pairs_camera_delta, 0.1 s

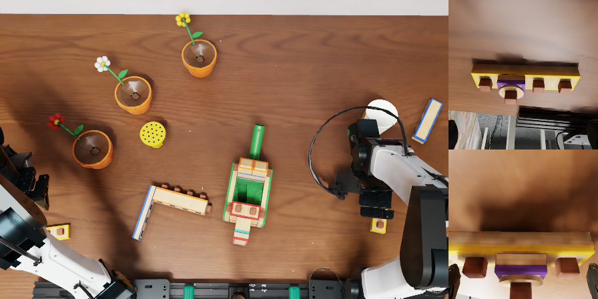R 375 111 883, 49 41 77, 23 -91 34, 90. L -433 127 813, 5 71 70, 99 -14 7, 90. Camera 901, 0 -34 -94

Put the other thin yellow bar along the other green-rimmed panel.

R: position x=+0 y=+0 z=+0 rotation rx=+0.0 ry=+0.1 rz=+0.1 grip=+1 | L: position x=-13 y=+14 z=+6 rotation rx=-3.1 ry=+2.4 rz=+0.7 grip=+1
